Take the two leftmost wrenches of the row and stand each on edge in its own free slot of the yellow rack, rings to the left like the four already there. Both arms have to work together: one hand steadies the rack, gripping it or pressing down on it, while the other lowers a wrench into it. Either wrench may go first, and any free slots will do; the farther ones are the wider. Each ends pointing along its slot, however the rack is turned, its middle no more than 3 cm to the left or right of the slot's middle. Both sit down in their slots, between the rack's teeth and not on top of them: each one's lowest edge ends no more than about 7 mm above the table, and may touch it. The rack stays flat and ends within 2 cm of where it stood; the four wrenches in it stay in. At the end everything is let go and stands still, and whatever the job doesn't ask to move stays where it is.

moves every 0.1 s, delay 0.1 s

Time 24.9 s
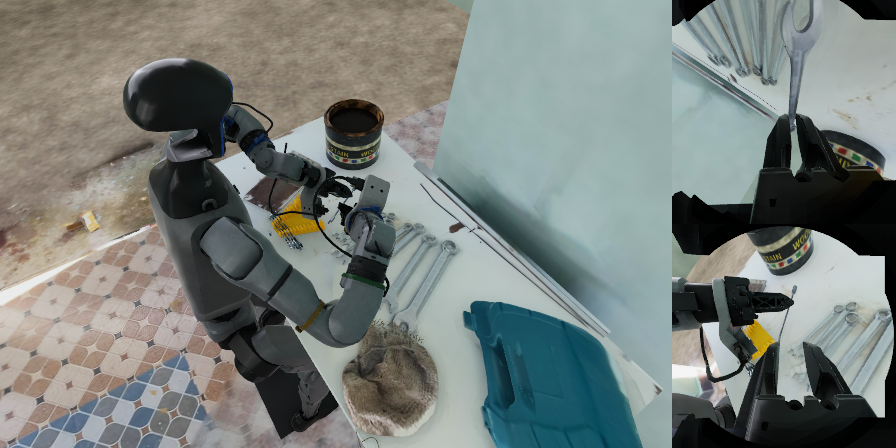C551 R510669392486562577591539486026e506648319 L511681413574566515439555557008e446645437

R495503511 L498488502496496486493
R495503510 L498488501496497486493e488513498
R495503510500499502500 L498490500496497487493e488513498
R496502509 L499488501497497488493
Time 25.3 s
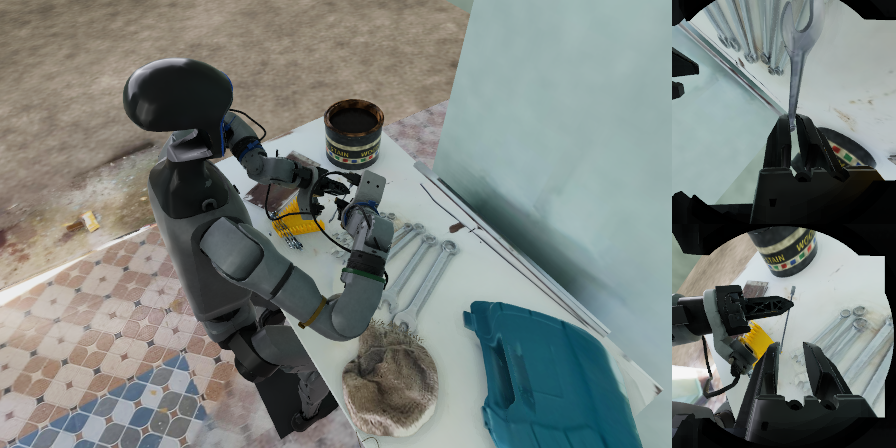C551 R509670396485562577591539486026e507649322 L510679413581556516445566550008e442649437

R496502508 L500486501498497488493
R497502507 L499489500497497489493
R496501507 L498490500497498490493
R496501507e498508509 L498491498497498491493
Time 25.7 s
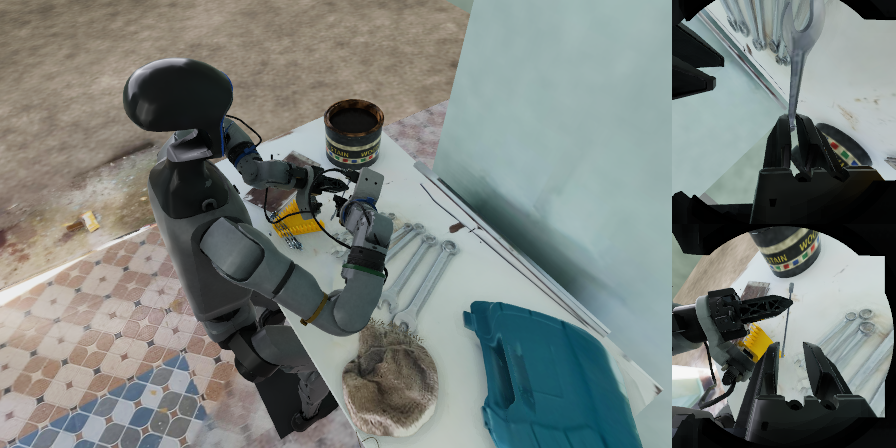C551 R508671398485562577591540486026e507650325 L510677414586547518450574546008e439652436

R496501506e498508508 L498492498498499492493
R498500505 L498493499498498493493
R501501503 L499494499498499494493
R499500505 L498495498498499494493
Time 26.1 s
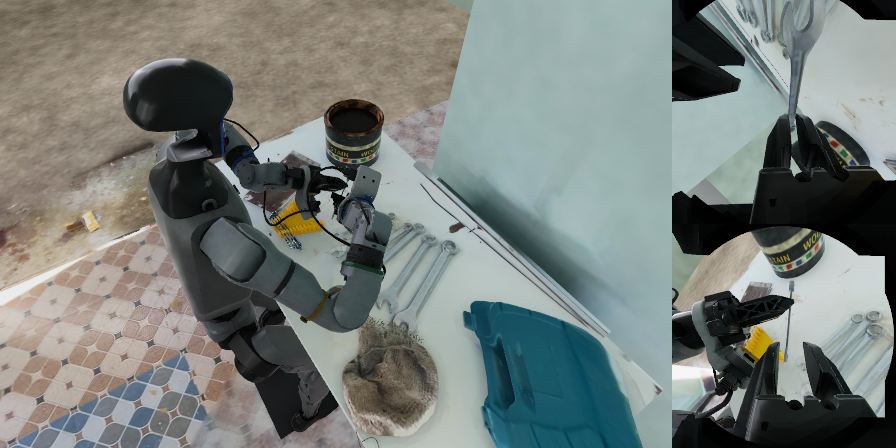C551 R507671400484562577590541486026e507652327 L509675415589541519455578543008e438654435

R498501505 L498495498498499494493
R497501506 L498495498498499494493
R497501506 L498494499498499494493
R497501506 L497495499498499494493
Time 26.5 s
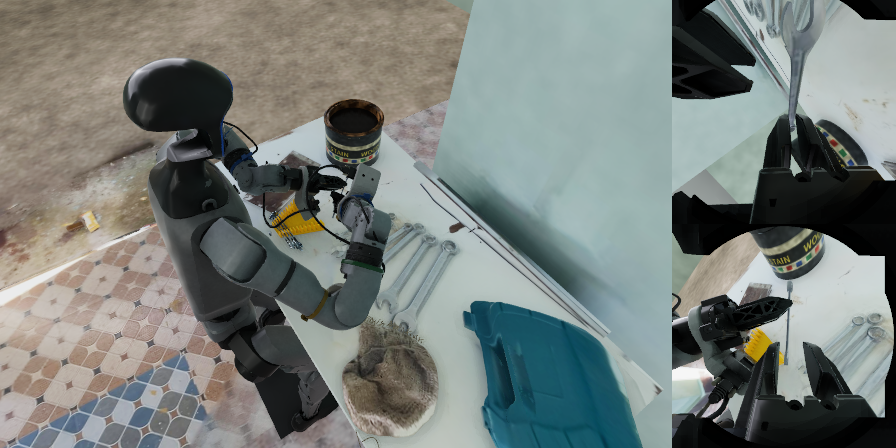C551 R507671401484562577590540486026e507652328 L509674415591536521458582540008e437656435

R497501506 L497495498498499493493
R497501506 L498495498497499493493
R497501506 L498494498498499494493
R498501504 L498496499499500496493
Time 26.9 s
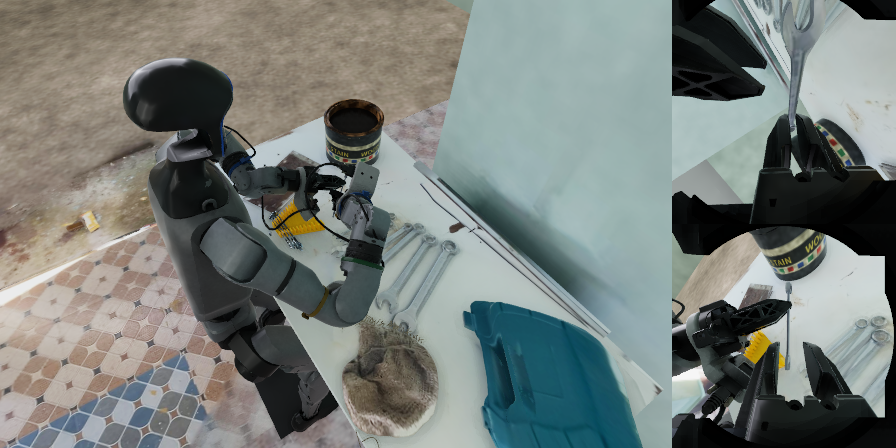C551 R506671403484562577590541486026e507652330 L508673415593531522463585537008e436657434

R498500502 L499496498499500497493
R499500502 L499498498
R498500502 L498499498
R498500502 L498499498
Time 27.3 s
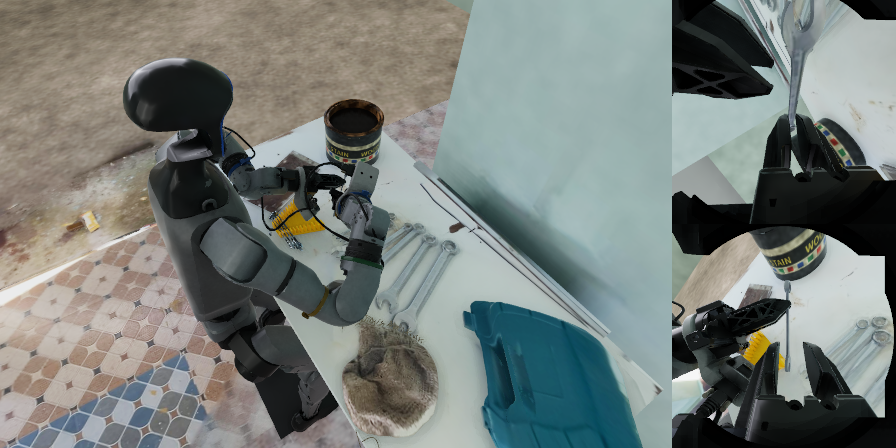C551 R506671403484562577590541486026e507652330 L509672415593529522465586536008e436658434

L499498498
L499499498
hold
hold
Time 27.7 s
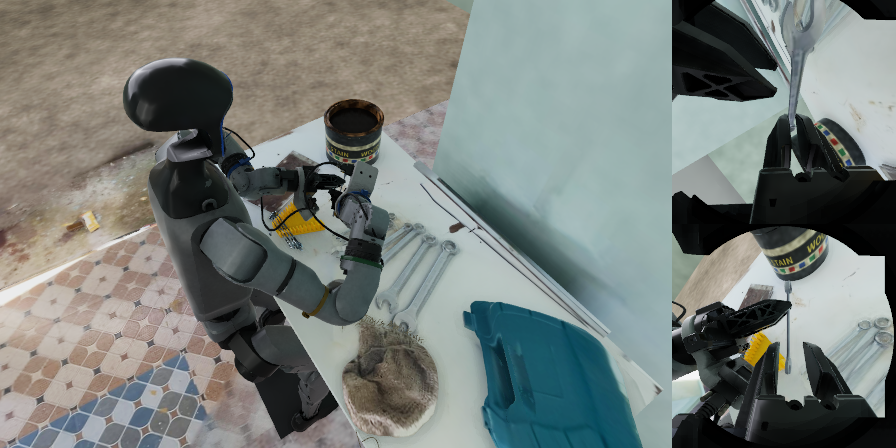C551 R505672404484562577590541486026e507653330 L508672415593528522465587536008e435658433

hold
hold
R499501504501500500495
R497502508501500500495
R497503509
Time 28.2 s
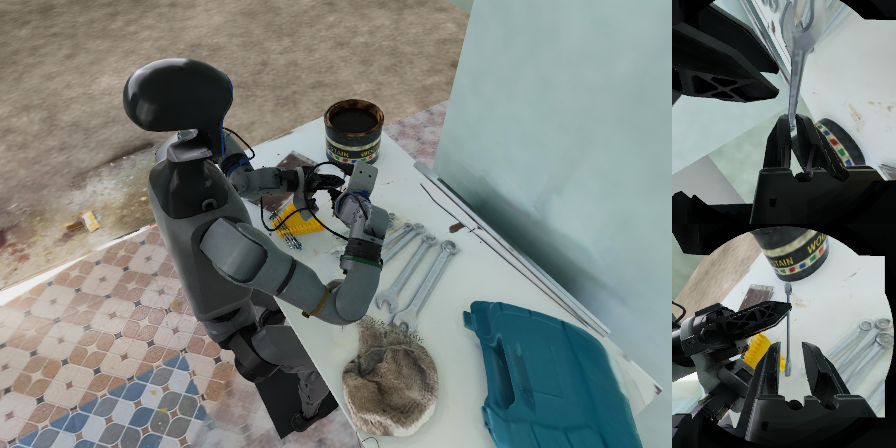C551 R505672405484561577590541487023e507653331 L508672415593528522465587536008e435658433

R499503506
R500504505499500500493
R499505505499500500493
R499505506
